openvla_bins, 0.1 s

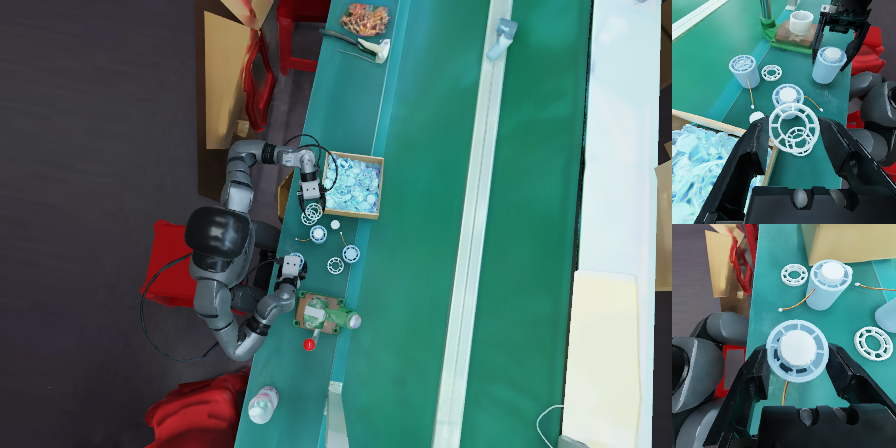R -129 121 1382, 11 -56 82, 99 17 -2, 53. L -70 -42 1371, 12 91 39, -99 15 -4, 52. Camera 1432, 0 -21 -98

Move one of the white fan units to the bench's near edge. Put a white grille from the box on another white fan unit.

128 130 133 128 128 128 134 128 128 128 128 128 128 131
